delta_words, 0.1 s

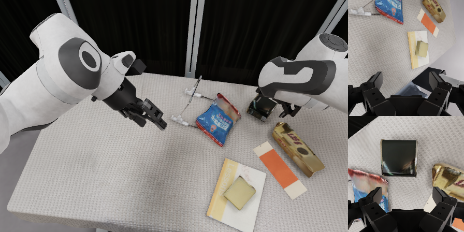R 337 713 485, -10 99 11, 78 15 -61, 85. L -57 560 327, 55 81 -18, 69 -57 -44, 79. Camera 831, 0 85 53, 100 0 0

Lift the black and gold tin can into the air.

R right 9 down 4 away 36 tipleft 3 open 1 L right 15 down 8 away 10 tipnear 3 ccw 7 tipright 2
